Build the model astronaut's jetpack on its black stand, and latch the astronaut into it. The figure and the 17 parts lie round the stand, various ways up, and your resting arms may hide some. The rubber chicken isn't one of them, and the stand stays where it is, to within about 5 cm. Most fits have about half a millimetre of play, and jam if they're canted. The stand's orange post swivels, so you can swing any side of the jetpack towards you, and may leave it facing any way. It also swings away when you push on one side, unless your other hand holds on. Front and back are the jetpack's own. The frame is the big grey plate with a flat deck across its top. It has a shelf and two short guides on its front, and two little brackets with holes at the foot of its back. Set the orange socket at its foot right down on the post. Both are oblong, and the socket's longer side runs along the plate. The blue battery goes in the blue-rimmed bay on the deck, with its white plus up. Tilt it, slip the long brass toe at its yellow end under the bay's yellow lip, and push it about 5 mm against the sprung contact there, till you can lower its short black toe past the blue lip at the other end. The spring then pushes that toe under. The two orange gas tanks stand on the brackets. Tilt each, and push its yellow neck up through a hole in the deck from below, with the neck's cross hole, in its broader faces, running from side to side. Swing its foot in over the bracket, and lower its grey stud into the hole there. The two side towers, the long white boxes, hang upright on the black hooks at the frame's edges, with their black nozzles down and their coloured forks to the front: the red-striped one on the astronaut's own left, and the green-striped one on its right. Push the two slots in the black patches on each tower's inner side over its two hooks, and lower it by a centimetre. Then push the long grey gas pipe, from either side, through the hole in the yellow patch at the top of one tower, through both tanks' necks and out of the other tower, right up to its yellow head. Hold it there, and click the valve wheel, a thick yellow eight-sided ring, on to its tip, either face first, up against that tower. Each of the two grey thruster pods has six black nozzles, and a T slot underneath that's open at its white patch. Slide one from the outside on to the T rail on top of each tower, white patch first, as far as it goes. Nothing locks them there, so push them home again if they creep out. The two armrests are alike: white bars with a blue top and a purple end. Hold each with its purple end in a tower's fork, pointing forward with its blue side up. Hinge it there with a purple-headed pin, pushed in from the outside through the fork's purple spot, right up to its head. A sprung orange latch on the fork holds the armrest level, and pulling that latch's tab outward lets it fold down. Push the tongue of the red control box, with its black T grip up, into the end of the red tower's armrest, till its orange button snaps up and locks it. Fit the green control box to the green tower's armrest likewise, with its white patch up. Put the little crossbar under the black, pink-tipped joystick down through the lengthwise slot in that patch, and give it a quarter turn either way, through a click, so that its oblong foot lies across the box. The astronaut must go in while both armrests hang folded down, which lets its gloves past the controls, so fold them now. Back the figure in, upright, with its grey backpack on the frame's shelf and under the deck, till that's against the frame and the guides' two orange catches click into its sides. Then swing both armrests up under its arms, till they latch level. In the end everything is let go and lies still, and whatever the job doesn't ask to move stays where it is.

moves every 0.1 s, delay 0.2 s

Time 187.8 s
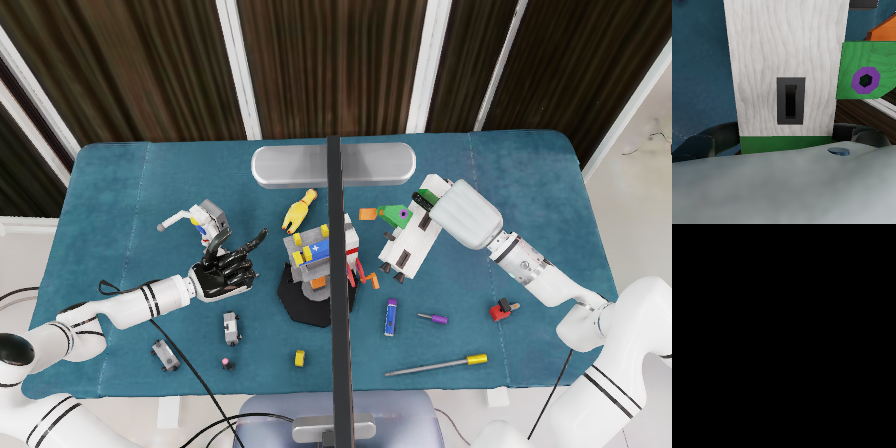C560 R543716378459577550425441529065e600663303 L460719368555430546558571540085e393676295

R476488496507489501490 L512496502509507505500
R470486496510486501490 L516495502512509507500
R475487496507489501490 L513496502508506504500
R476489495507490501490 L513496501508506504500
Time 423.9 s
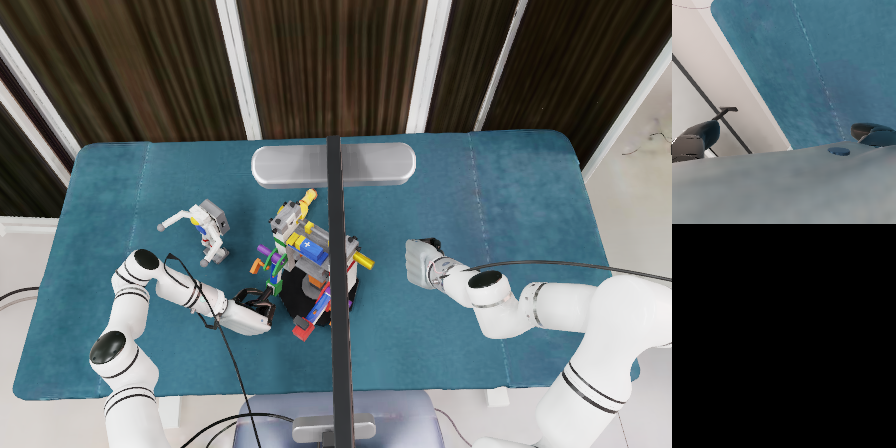C560 R557750364570571513431560541102e585646303 L458794368532553579554558439015e415717309

L502500500
L501501500
hold
hold
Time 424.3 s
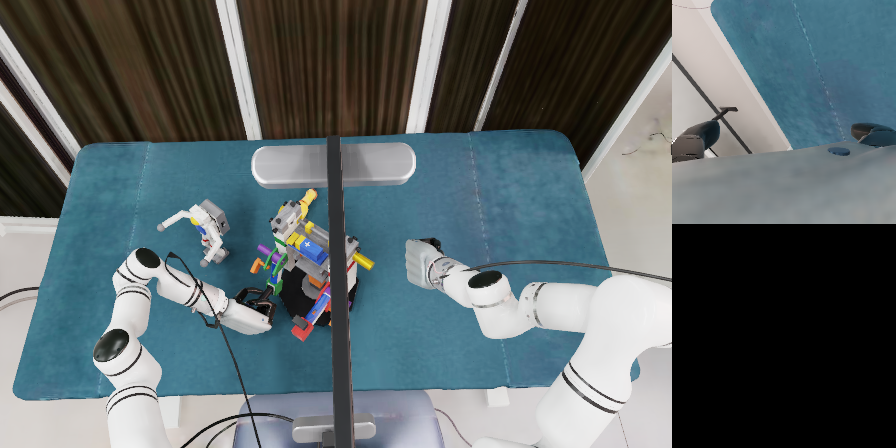C560 R557750364570571513431560541102e585646303 L458794368532553579554558439015e416716310

hold
hold
L500500500505504506491
L500500500509507512491
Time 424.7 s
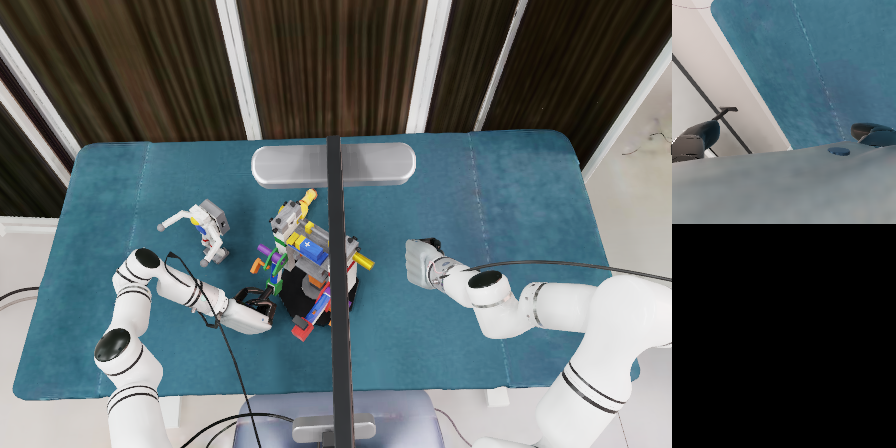C560 R557750364570571513431560541102e585646303 L458794369532552579554558439015e416716310

L499499501512509515491
L499499501512509515491
L499499501513508515491
L499499501513507515491
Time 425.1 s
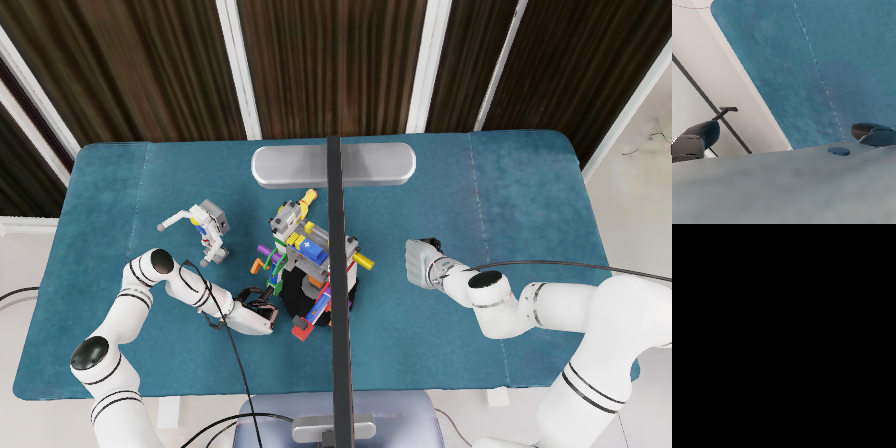C560 R557750364570571513431560541102e585646303 L458794369530550581538572442015e408714306

L500499501513508515491
L500499500512508515491
L500499500512508516491
L500499500513508516491
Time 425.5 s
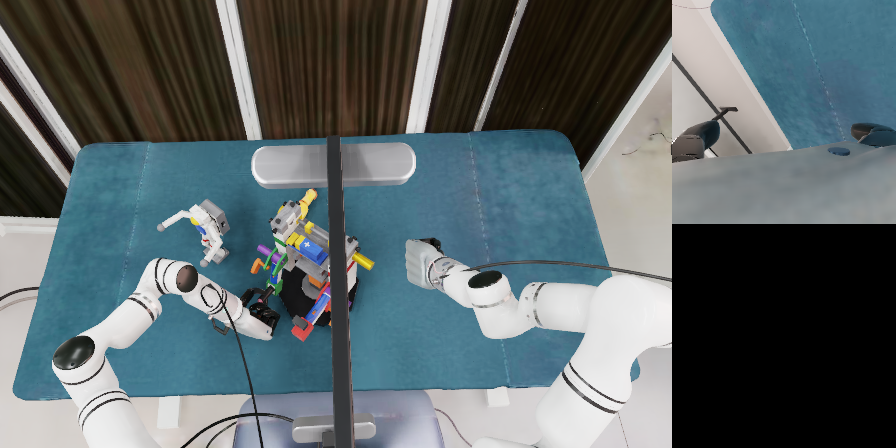C560 R557750364570571513431560541102e585646303 L458794369528543586516586452015e404709305

L500499500513509516491
L500499500512509516491
L501499501512508516491
L501499501512508516491
